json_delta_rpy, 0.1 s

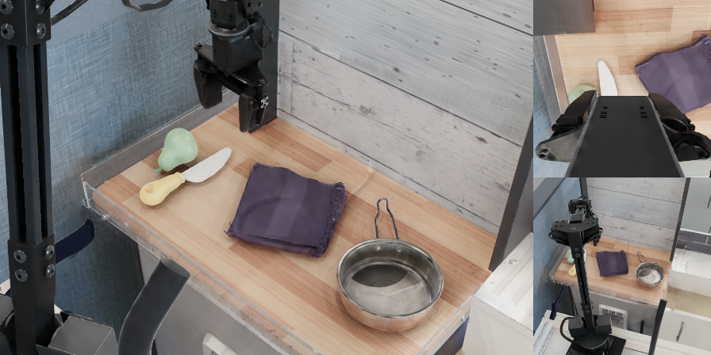R 316 156 93, -1 0 -100, 2 -100 0, 51. Camera -118 -345 567, 53 54 -66, 72 -70 0

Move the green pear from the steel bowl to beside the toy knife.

{"arm": {"position": {"x": 0.2, "y": 0.8, "z": -0.1}, "grip": 1.00}}
